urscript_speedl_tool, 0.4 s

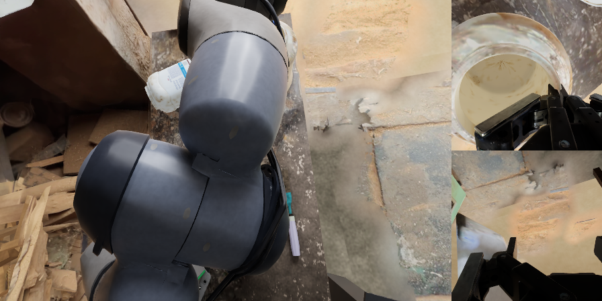R 482 447 42, 11 88 45, -97 0 24, 88. L -18 642 503, -16 98 12, -77 -20 60, 5. Camera 855, -13 96 25, 99 13 0

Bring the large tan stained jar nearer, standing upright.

speedl(in_tool([0.000, 0.000, 0.000, 0.00, 0.00, 0.00]), a=5) # right
rq_move(0) # right
speedl(in_tool([-0.002, 0.009, -0.044, 0.00, 0.00, 0.00]), a=5) # left
rq_move(255) # left
